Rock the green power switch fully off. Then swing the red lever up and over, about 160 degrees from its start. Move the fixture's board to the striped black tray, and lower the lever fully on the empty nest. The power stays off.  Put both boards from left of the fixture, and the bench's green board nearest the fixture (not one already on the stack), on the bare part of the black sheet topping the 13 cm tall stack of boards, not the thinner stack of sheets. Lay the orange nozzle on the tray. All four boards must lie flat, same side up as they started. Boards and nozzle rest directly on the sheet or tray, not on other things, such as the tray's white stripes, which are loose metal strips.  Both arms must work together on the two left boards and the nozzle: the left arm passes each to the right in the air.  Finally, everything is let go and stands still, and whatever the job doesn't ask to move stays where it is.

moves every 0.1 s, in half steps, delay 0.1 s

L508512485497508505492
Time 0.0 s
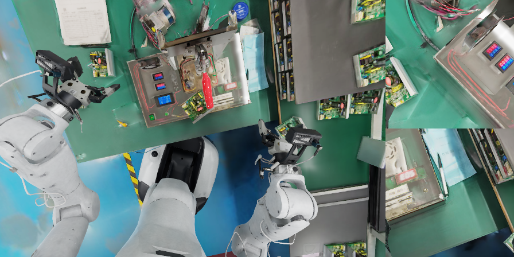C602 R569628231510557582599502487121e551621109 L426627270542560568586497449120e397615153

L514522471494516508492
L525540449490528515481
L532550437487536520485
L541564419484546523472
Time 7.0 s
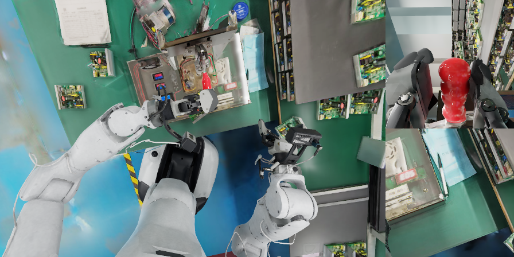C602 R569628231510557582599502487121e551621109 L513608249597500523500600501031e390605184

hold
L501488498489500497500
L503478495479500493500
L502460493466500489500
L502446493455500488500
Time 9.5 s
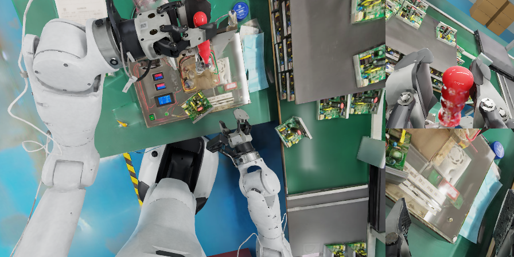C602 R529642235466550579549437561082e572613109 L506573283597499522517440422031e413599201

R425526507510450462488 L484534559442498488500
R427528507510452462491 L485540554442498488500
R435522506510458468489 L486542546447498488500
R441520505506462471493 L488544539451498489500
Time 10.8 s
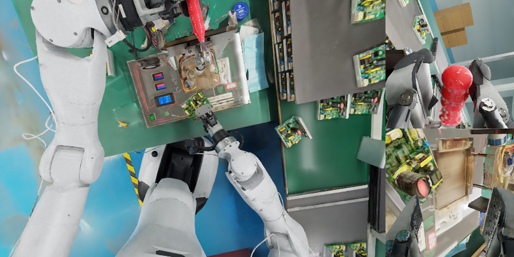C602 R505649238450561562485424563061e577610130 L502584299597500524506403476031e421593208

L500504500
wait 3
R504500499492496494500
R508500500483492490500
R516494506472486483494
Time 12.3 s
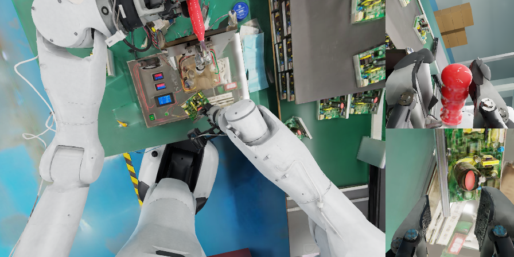C602 R512656234472595486440493580039e571561180 L502585299597500524506403476031e421593208

R534568524494496481495e416504533
R509568502500500494500
R493558490
R494530495498500501465
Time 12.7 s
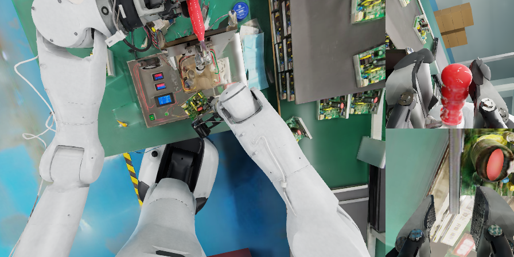C602 R516667237479597485439500579035e555557188 L502585299597500524506403476031e421593208

R495512497500500500465e475492507
R496502501500500500478e473480508
R502498501499498498493
R506484486499500498493
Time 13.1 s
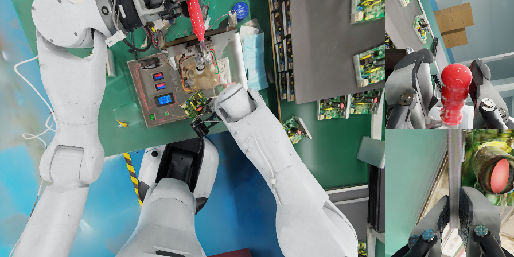C602 R515669237479596484439500579008e553556188 L502585299597500524506403476031e421593208

R508468471500500500493
R531462443499520502493e559424481
R558466427501540502493e586418465
R593470404499554498493
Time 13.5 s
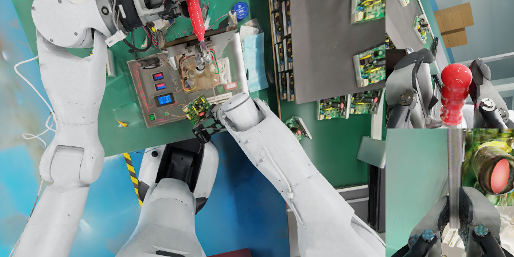C602 R520664229478597487446499584008e561548185 L502585299597500524506403476031e421593208

R599468396498562501493
R601468390496564501493
R602468391498566501493
R600470392499566502493e609472360
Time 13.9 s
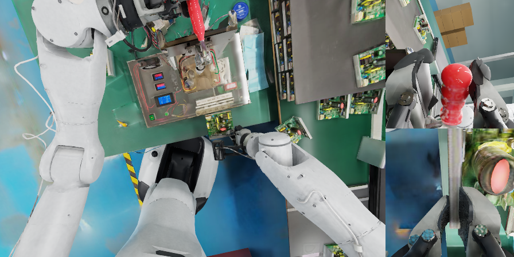C602 R541658209475597497486499599008e584536168 L502585299597500524506403476031e421593208

R600470392499568502493e603488337
R596470393499568502493
R595468396499568504493
R593468398501568504493
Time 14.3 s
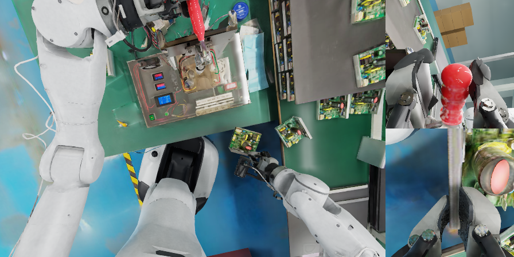C602 R565652184478597509537500593008e602531134 L502585299597500524506403476031e421593208

R592470401501570504493e490456343
R596466399503572503493e455392411
R616464383501580502493e434362444
R636464371499586498493e426366459
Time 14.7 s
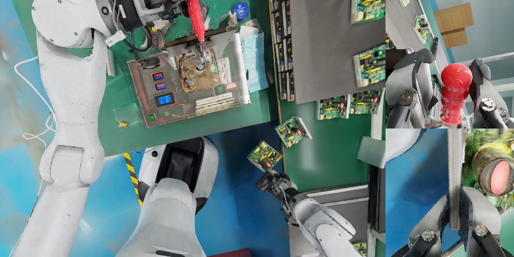C602 R580647166479596518570502571008e600522112 L502585299597500524506403476031e421593208

R641466370498584494493e429394471
R627476378496576495493
R615482388499572496493
R617490387499572496493
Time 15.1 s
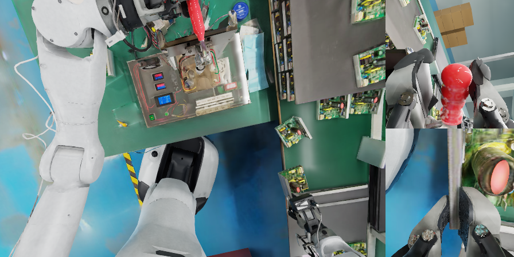C602 R600643145490596525595501531008e591507107 L502585299597500524506403476031e421593208

R619494384499570496493e495490518
R619500384499570496493e509502531
R618506376494570495493
R617512379497570497493
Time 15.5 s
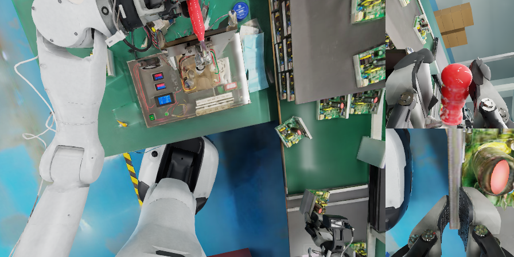C602 R621643124503596527599502484008e591507109 L502585299597500524506403476031e421593208

R616516383499570496493e535546521
R616520383496568495493e542558531
R614526375493566496493
R601524388494558495493
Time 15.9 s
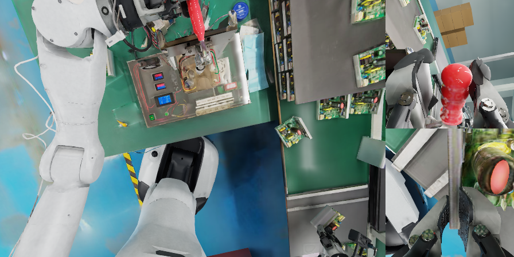C602 R641647104513596523580503440008e598517111 L502585299597500524506403476031e421593208

R593520402496550495493e531568508
R570512424494536495493
R555504438494526495493
R534496467498516494493
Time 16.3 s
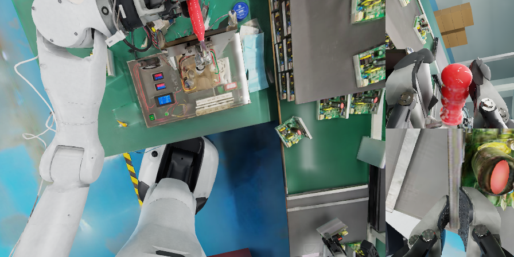C602 R654653089519597516558502418008e603529111 L502585299597500524506403476031e421593208

R521492479496506495493e504508513
R514490490e503502516
R513488488
R516486489498502494493
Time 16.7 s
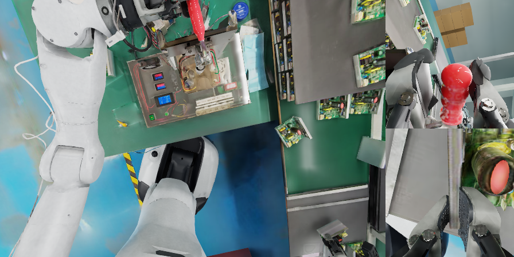C602 R655653087519597515555502417008e604531112 L502585299597500524506403476031e421593208

R516488491498504494493
R511492495
R507494496
R503498497
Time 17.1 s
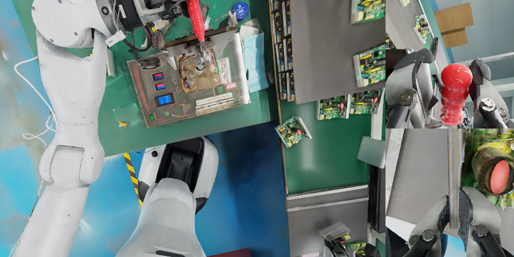C602 R657652086521597514554500416008e604531112 L502585299597500524506403476031e421593208

hold
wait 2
R500516500
R500534500
R498556501
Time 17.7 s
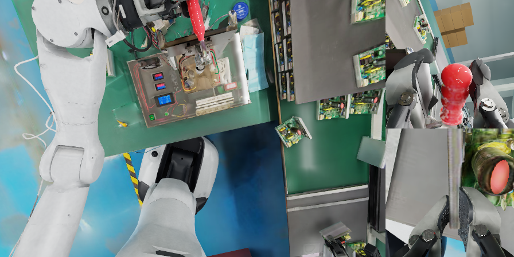C602 R658654085522597514553500415008e605532112 L502585299597500524506403476031e421593208

R498564501e513558501
R496554501e510552507
R496542493
R498522494498500501517
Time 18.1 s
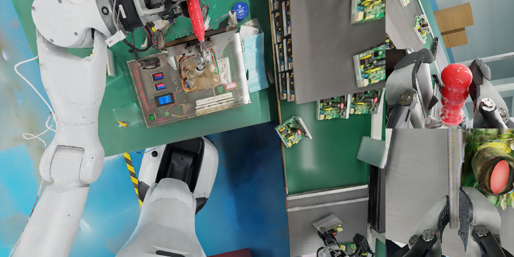C602 R658664086522596514554500416008e606540111 L502585299597500524506403476031e421593208

R498508501500498500517
R498502501501498502514
R496502499
R496504499
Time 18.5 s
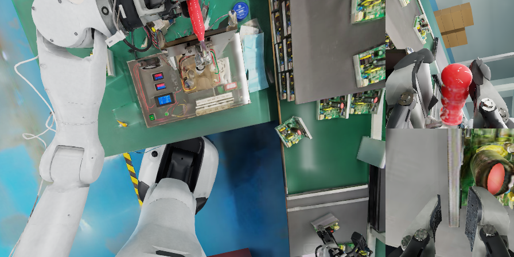C602 R658666085522597514554500416023e607542110 L502585299597500524506403476031e421593208

R494504500
R496504499
R496502499
hold
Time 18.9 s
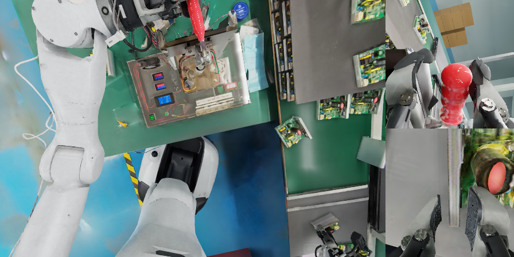C602 R658666085522597514554500416024e607542110 L502585299597500524506403476031e421593208

R498478501 L502490493511500503500
R498454499 L502482487523500506500
R496418493499500498507e496458566 L503468476538500508500
R489396491499500498507e492452579 L504460470549498511500
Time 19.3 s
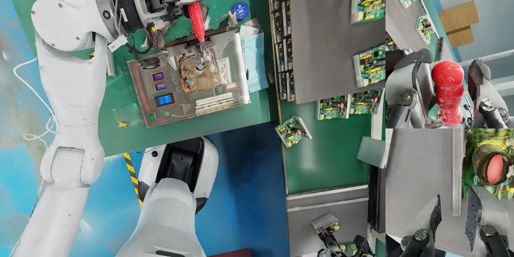C602 R657657086522596517554502416026e606537116 L502583296597501524510408462031e419594207

R476412532498496494513 L509452458555500511500
R468440582504496491510 L509454452560500512500
R458468627511494488512 L511460445560502514500
R459482639513492486507 L511464443560502514500
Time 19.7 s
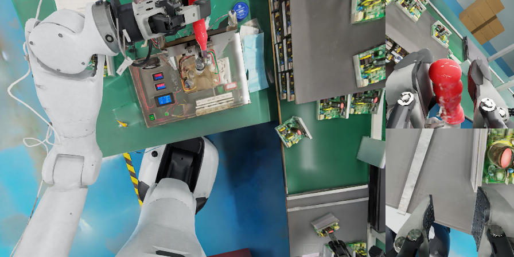C602 R653645096527595518556500417039e602527129 L504576289597501524517428433031e416598203

R454488644513490488510 L512472440560500512500
R457488646513490488507 L513478438560500512500
R457488646515492487510e461470559 L513486436560502512500
R457488646515492487507e461476559 L513492436560502512500
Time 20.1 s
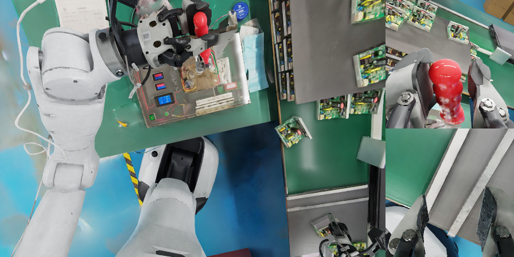C602 R644642128536588530561502421051e594517141 L507572277597500525524470408031e410603197

R455492640511490487510 L513502436560502512500e489526463
R456490642513490486507 L512508434558502512500e489526462
R454488644513490488510 L513516438556502513500
R454488644513492488507 L514522440558502512500
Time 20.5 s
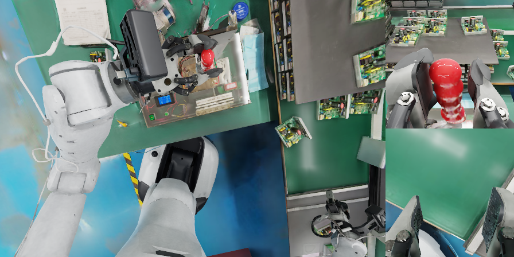C602 R638640153542582538565501424062e588513149 L509574266597500525525508403031e408607191

R457488646515490487510 L513530444558502512500
R455490646513490488507 L511536445556502513500e453502476
R456490642513490486510 L509542452556502515500e442492486
R455488646513490486507 L508550454557502517500
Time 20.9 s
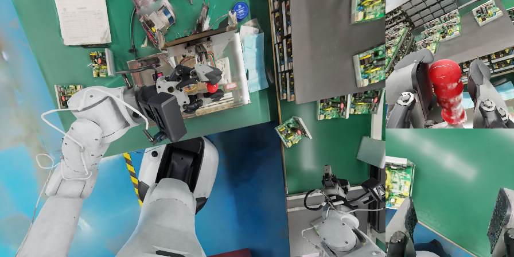C602 R630638181548574547569501428073e583512155 L512580257597498525522550416031e402609185

R462490628511492488508 L508554462556502515500
R464490614512490490505 L507558467556502515500
R475494580508494493505 L505562474554502515500
R482496559505496494500e499512511 L503566480554502515500
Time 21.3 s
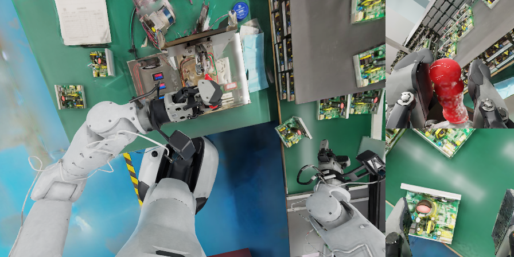C602 R623636207551566556573501432082e579514162 L514591250597498524514585449031e393607183

R492498529e504506501 L501568489554502515500
R497500511 L499568496555500517500
L497560505553500516500
L496554507548500513500
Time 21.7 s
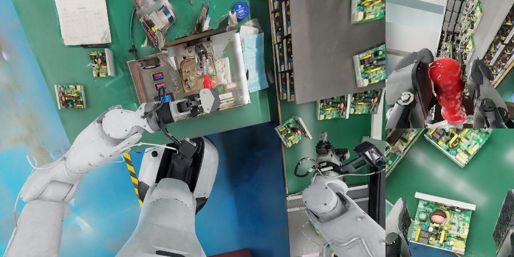C602 R622636210551564556574500433084e579515163 L514603248597499523504599488031e390605184

L496542509534500511500
L496534509525500507500
L498516507514500504500
L497508505
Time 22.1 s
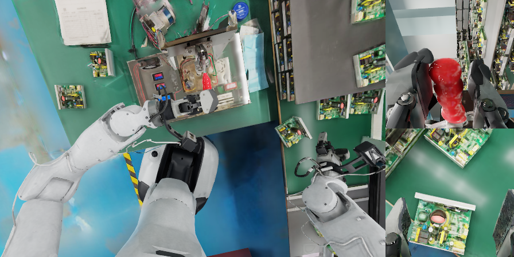C602 R622636210552564557574500433084e579515163 L514609250597499523499600507031e390604185

hold
hold
R502504499500490500500 L499500502500500500520
R502508499500480500500 L499500502500500500520
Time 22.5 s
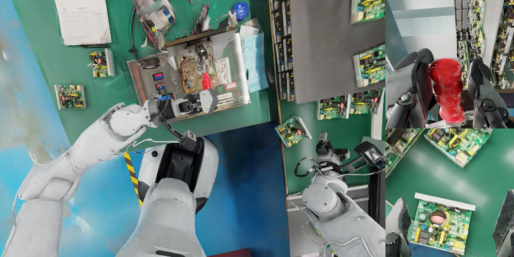C602 R622636211551564558575500434084e579516163 L514610250597499523499600507034e389604185

R510516491500466500493 L476498495500500500514
R511522488500456500493 L453498489
R517530480498450499487 L416502485498498499500
R517532480498444499491 L395506482494494495500
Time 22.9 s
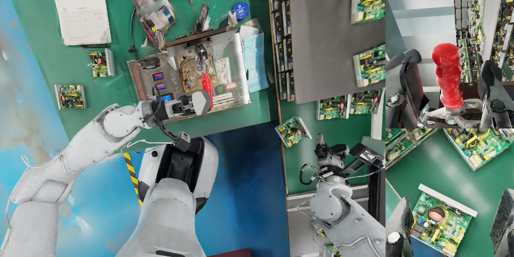C602 R622639211532564570591501458076e582520163 L507609248597499523499600506050e384602182

R519534480497440497487 L388528501477478486505
R522534481499440496492e544560481 L394544516462464478505
R520534482499440498488e547566474 L398556523457458475500
R520532484500442500492 L401554526457458473500
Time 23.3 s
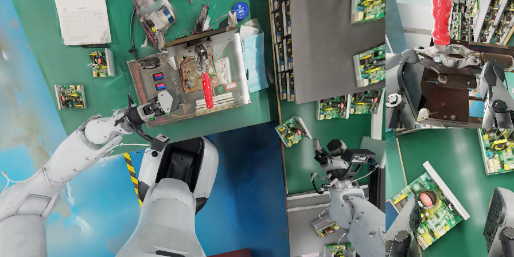C602 R624645209498564577600501502062e589531162 L486615250591493541512599489054e373599170

R518532484499440498487 L404554528457458473500
R518534484499438498491 L404556528459458472500
R517548487499444498485 L404556528459458472500
R516564489499450496489 L404556530457456473500
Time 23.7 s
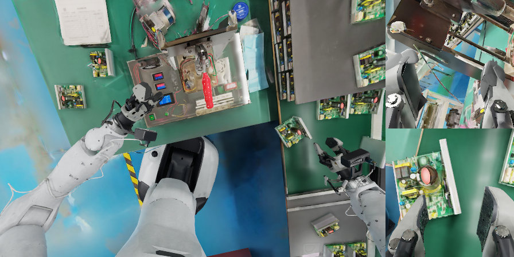C602 R627652206462564567587501549045e596551157 L464627257570494571541585466055e371600157

R501578498499472498489e507614467 L404554530457456473505
R492584507499492498494e499594469 L406550527459458472505
R486562517 L404550528459458472505
R483544520 L404548528458458470500
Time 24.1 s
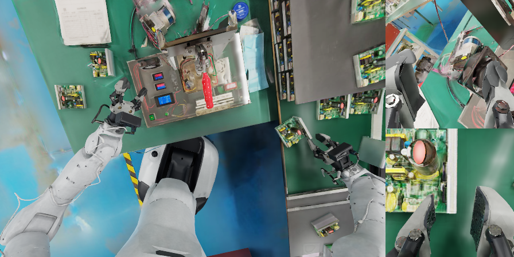C602 R626666208455564562581500559035e597569152 L444638264546508589567562460060e372601148

R487524512498500501466 L406548527459458472500
R493510504498500501466 L406548527459456472500
R499500502500500500478 L406546527461456472500
R499500502500500500493 L406544527461458472500
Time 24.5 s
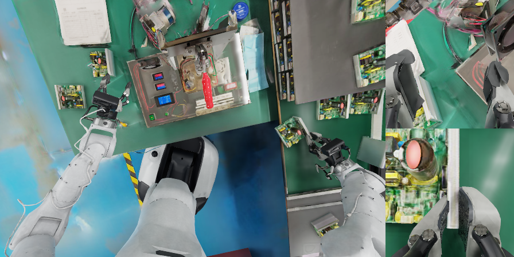C602 R625669209455565562581500559008e596573152 L427648268524527593587538467061e375603144

R499476502500500500493 L404544530461458472500
R499452502500500500493 L403544532461456474500
R502412508 L415538529464462477505
R504386507e527376484 L425532528471466477505
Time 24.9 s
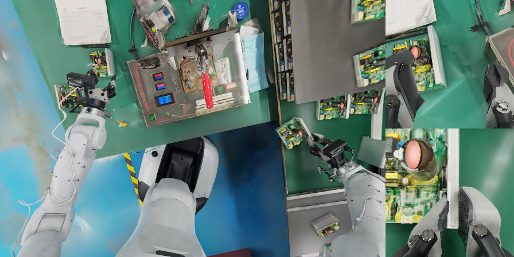C602 R624664208455566561580501559008e597565153 L409659273505552585598512487061e379606146

R506364527504510501493e522360469 L442522523479474483500
R505350553509518502493 L457516517484480488500
R506356586507526502493 L479506508492490494500
R508372600504532501493 L493500504
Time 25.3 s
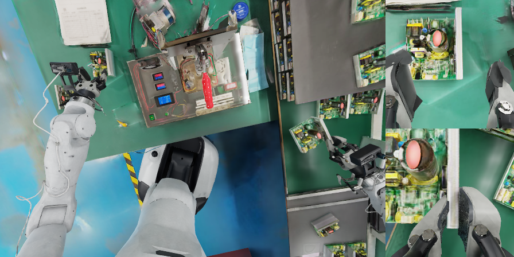C602 R626637215462566565587501549008e598538151 L398663276497564577600501503065e381608152

R505394619504538501493e468422511
R507414625502542499493e466440518
R503442639502546501493
R503464647504548501493
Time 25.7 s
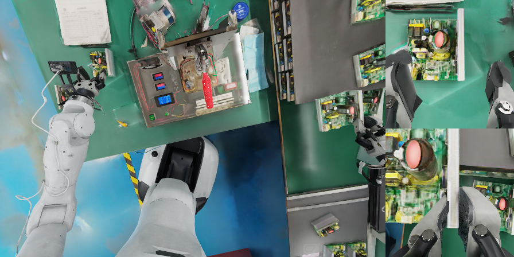C602 R629622236482565574597500524008e593527155 L398663276497564577600501503065e382608152

R500488646502548499493
R502496645500548500493e474542553
R499496634501542502493e478554548
R499492619505538503493
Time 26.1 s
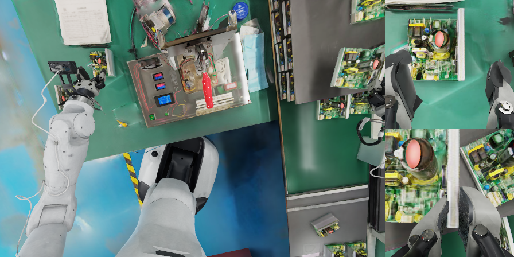C602 R631620264510566575599499487008e585530166 L398663276497564577600501503065e382608152

R498496588504528501493
R496498566502518499493
R501498533502510499493
R498494515
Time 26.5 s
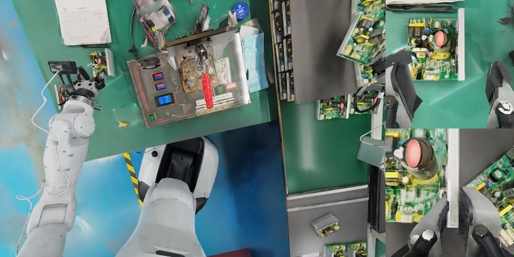C602 R631619280524565572595500469008e580540174 L398663276497564577600501503065e382608152

R501496504
R501496502
R501494502
R501492504
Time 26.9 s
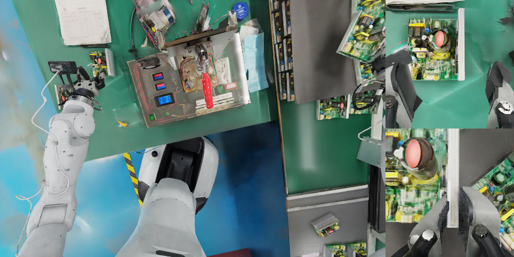C602 R631620280524565572595500468008e580541175 L398663276497564577600501503065e382608152

R503494503
R502496501
hold
hold
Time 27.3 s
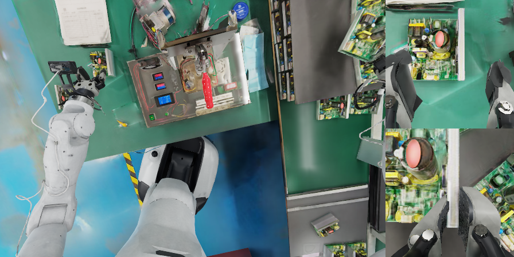C602 R631619280524564573595500468008e580541175 L398663276497564577600501503065e382608152

hold
hold
R500518500 L503518497500500500492
R500538500 L507536496500500500492
R499564496 L517562493500502500477
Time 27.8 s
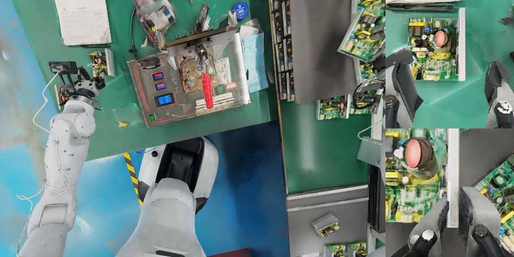C602 R631621281524564573595500468008e580543175 L398665276497564577600500503061e383609152

R497576497 L521576494500502500481
R498566499 L518580503500502500482
R496552499 L513574515500500500491
R498524501500498500517 L506554521500500500495
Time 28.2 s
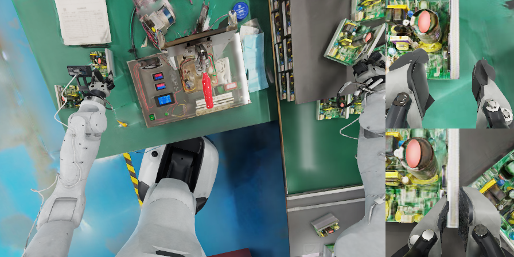C602 R632634280524564573595500468008e579553176 L401681277497564577600500503035e388612155

R496510501500498500517 L504538522
R501502502500500500514 L500516515501502502465
R498506499 L504504505501502502465
R495486491 L504500501500502500478
